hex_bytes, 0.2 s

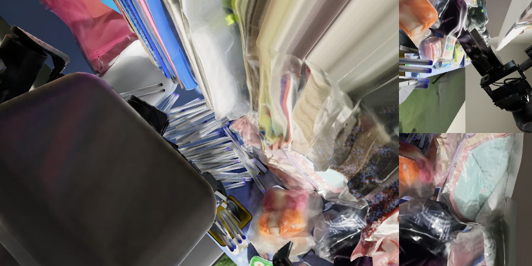R 235 769 -114, 42 57 71, 86 0 -50, 106. L 64 812 -59, 65 10 -75, -76 0 -66, 33. Camera 929, 0 98 17, 100 0 0

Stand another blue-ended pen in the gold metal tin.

800800800800800800006800800800800800800AEB
